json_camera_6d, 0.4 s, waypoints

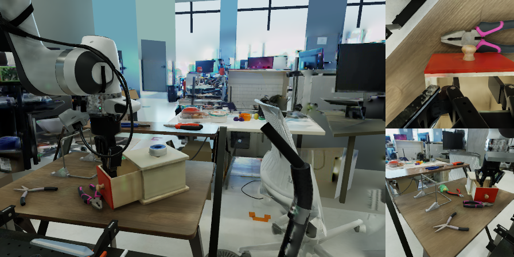R -227 121 699, -1 97 25, -58 -21 79, 42. Camera 373, 0 -97 -25
{"arm": {"position": [-0.227, 0.121, 0.699], "rotation": [-0.815, 0.136, -0.563, -0.579, -0.211, 0.788], "gripper": 0.042}}

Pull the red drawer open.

{"arm": {"position": [-0.226, 0.121, 0.696], "rotation": [-0.814, 0.137, -0.564, -0.581, -0.203, 0.788], "gripper": 0.042}}
